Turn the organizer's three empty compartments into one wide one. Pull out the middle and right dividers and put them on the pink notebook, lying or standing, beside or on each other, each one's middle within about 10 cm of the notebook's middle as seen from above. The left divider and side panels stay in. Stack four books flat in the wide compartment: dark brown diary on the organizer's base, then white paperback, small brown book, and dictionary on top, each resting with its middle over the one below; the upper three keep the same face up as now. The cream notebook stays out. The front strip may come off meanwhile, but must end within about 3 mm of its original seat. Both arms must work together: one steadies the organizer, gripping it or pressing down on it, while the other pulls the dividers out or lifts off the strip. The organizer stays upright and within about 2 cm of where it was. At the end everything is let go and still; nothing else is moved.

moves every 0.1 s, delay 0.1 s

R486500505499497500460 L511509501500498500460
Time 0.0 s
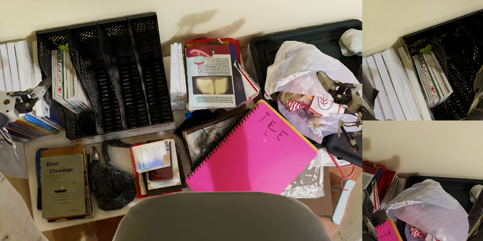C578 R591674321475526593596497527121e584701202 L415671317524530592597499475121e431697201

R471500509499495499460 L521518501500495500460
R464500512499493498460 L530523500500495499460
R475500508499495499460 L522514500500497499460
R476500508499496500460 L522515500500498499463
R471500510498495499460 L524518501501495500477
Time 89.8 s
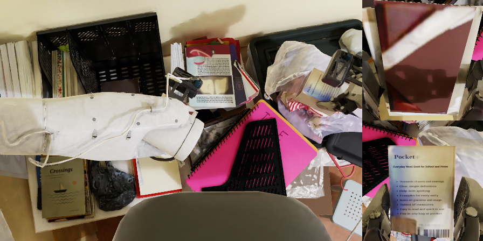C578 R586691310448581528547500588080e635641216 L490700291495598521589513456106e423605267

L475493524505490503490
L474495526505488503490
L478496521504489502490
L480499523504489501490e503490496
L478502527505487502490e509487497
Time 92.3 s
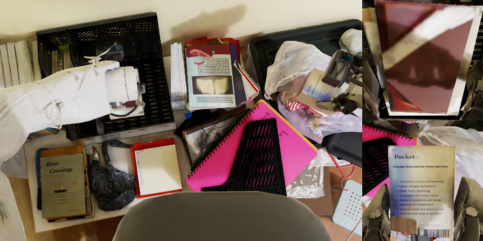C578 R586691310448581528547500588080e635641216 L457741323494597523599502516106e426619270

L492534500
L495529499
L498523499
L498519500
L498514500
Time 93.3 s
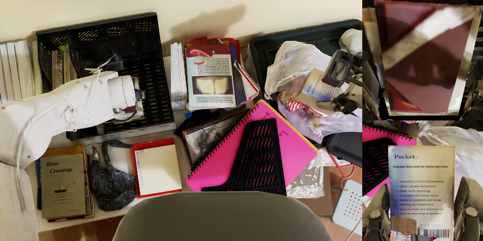C578 R586691310448581528547500588080e635641216 L456759324497597523598499519106e429635271

L498509499
L499506499
L499503500
L499502500
L498502500
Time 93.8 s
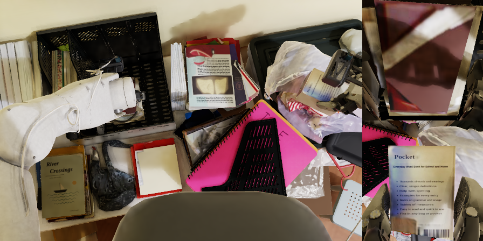C578 R586691310448581528547500588080e635642216 L456762324496597523598499519106e429637271

L498501499
L498501499
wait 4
R485499499500502500490 L500500500500500500514
R470499498500504500490 L500500500500500500510
R461499496500503501490 L500500500500500500507
R473500497
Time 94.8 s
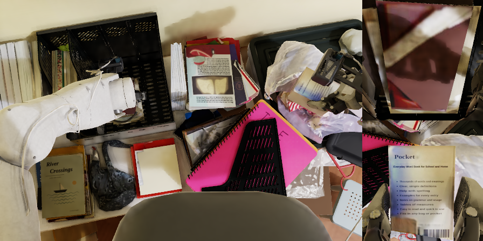C578 R579691310450581530551500586080e635643217 L455762324496597523598500519116e429636271

R473499497500501501490 L500486500
R468499498500503500490 L500471499
R460499496500502501490 L500462502
R472499497 L502474502
R473499497501501501490 L502475498498499502464
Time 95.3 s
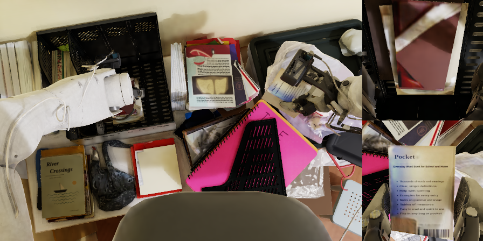C578 R566691310450580533556501583080e633647221 L455753323496597523598500519116e426629271

R468499498501503500490 L501470492496499503464
R459499496500502501490 L502463495498500503476
R472498497 L501474497499500502494
R472498497500501501490 L501475494498499503500
R468499498500504501490 L499471489496498505500
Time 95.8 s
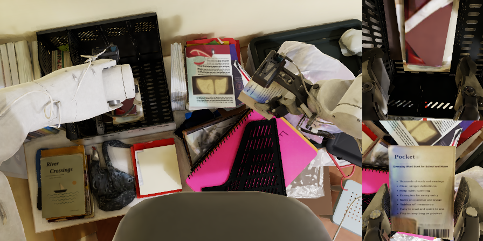C578 R551691309450580535559501581080e629653227 L455740322492598520598505519080e425618270

R459498496501502502490 L500465490496499506500e513467497
R472498497501501501490 L501475494497500504500e515474498
R472498497500501500490 L495477495498500505500
R468499498500503500490 L489475490497499505500
R459498496500502502490 L490470489496500505500
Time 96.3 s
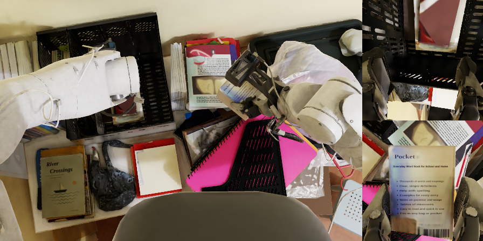C578 R536690308453579539565502576080e622660236 L453725316482598513597515521080e429606268

R472498496 L492479493497500504500e514477494
R472498497501501501490 L488481494498499504500e516477493
R468499499501504500490 L482478491497500506500
R459499495500503501490e476501526 L479474490497499506500
R472499497e486494519 L487483493498499504500
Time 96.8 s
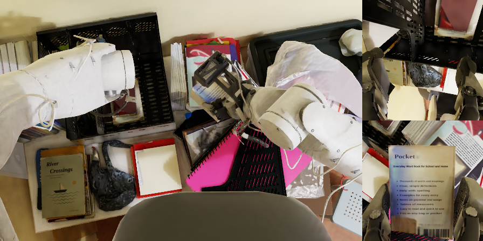C578 R520690307454579541570503572080e612665246 L447714312474596507595524521080e433594264

R474499499501501500490 L484484493498499504500e510483492
R469500500501503500490 L478481490497500505500e512479489
R460500496501503501490 L474476490497500506500
R473500498 L482484493498499504500
R473501498500501500490e482491517 L482486493497499503500
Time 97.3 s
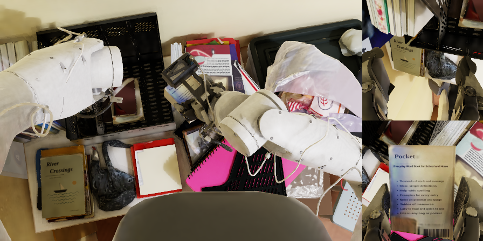C578 R506690307456578545573503568079e602665255 L438706308467594502593532520080e435586260

R469502500500504500490e476490520 L475483489496499504500
R462501499501503500490 L471479489497499505500e506483487
R474500499 L481486493498499503500e508488491
R475504500500502500490 L480485493498500504500
R470508503500504501490 L474482489497500505500
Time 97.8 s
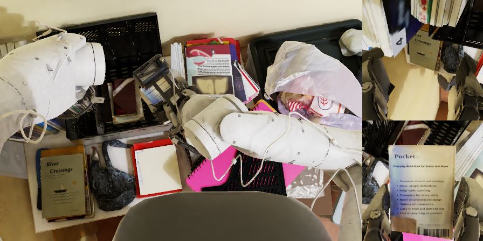C578 R491691307457578547577504564079e589663263 L426697303461592497590539519080e437580255

R464510502501504501490 L470479488496499505500
R477507501 L481487492498499503500
R481513503500502499490 L481487493498499503500
R479519509500505499490 L476483490497499504500
R475524509500505499490 L470479489497498505500
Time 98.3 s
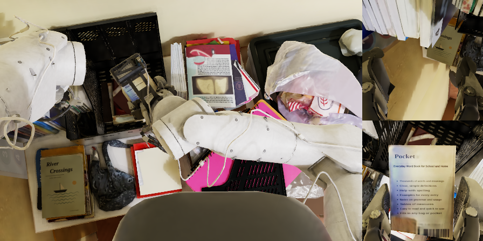C578 R478697309461577550581504558079e577665266 L415689299455589492587546517080e436575251

R483516504 L481486492498499503500
R486518506500503500490 L493495497
R483524511501505500490
R481531511500505499490e470520487
R488520506500503499490e479518488
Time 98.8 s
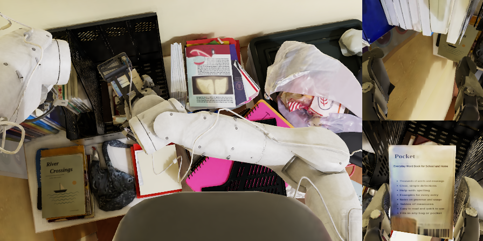C578 R470707315465577554586502552079e566669265 L408685297452587490585549517080e436573249

R489521506499504500490
R485525511500505500490
R484531512500505499490
R489521507500503499490e478512486
R489521507500503499490e476512484
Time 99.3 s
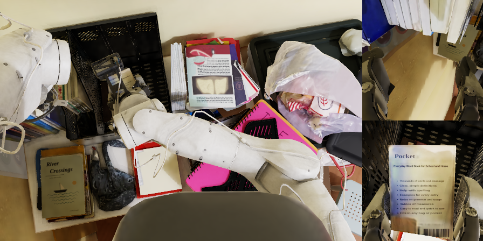C578 R464720320471577557589501545079e554675259 L408685297452587490585549517080e436573249

R486527509499504500490
R485532510499505499490
R490521506500504499490
R493519502
R494521502
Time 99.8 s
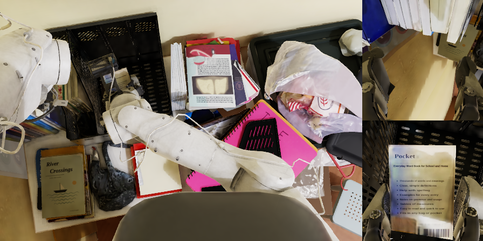C578 R459731324475577558592500539079e543678254 L408685297452587490585549517080e436573249

R496523500499501500490
R496518500
R496512500
R497510499
R497508498
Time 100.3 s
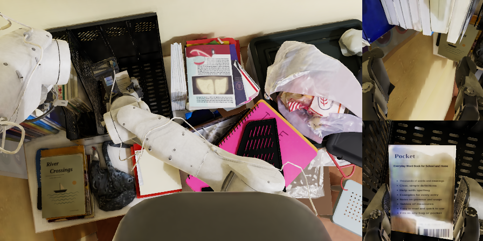C578 R458740326476577559592500538079e538678251 L408685297452587490585549517080e436573249

R498507498
R498506499
R498507499
R497506499
R497504498
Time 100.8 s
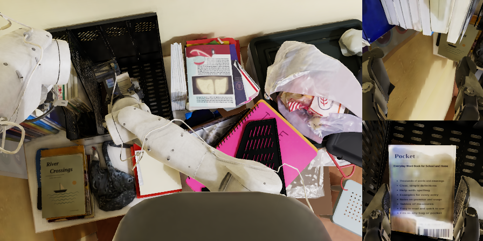C578 R458744326476577559592500538079e537679250 L408685297452587490585549517080e436573249

R497501498
R498499499
R497499499
R497499499
R498499499
hold
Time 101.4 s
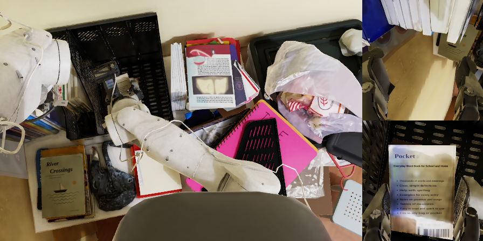C578 R457745326476578558592500538079e536679249 L408685297452587490585549517080e436573249

hold
hold
hold
R500500500500501500519
R500500500500501500519
R500500500500500500516
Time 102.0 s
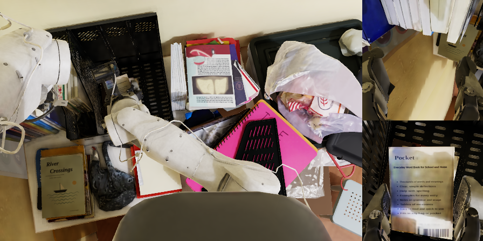C578 R457745326476577559592500538088e536679249 L408685297452587490585549517080e436573249

R502501500
R502501500
hold
hold
R501478497
R502456494
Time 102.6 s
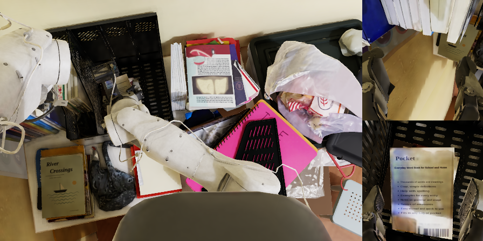C578 R457745326476577559592500538097e536679249 L408685297452587490585549517080e436573249

R502442493504495502500
R507443490506492503500
R513446487507489504500
R514446485508487504500e540509503
R516447484509487504500e537509498
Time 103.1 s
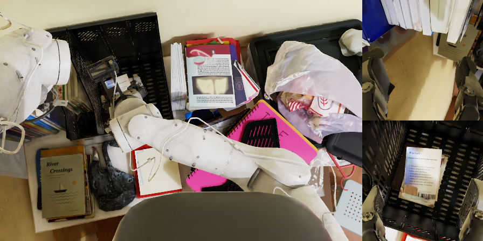C578 R460721320469574560589501546097e552679256 L408685297452587490585549517080e436573249

R515449481507488506500
R510469490504493504500
R504489497
hold
hold
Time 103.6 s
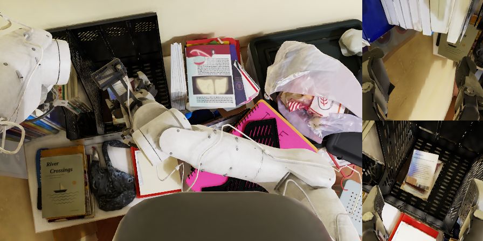C578 R466702315455566561581500559097e565681256 L408685297452587490585549517080e436573249

hold
hold
hold
hold
hold
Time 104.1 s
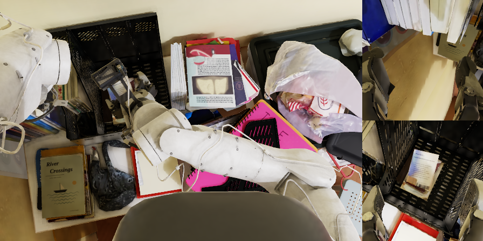C578 R466702315455566561580500559097e565681256 L408685297452587490585549517080e436573249

hold
hold
hold
hold
hold
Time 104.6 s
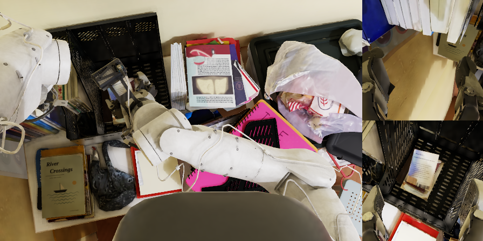C578 R466702314455566561580500559097e565681256 L408685297452587490585549517080e436573249

hold
hold
hold
hold
hold
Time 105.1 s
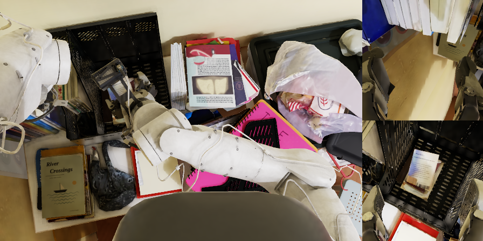C578 R466702314455566561580500559097e565681256 L408685297452587490585549517080e436573249

done
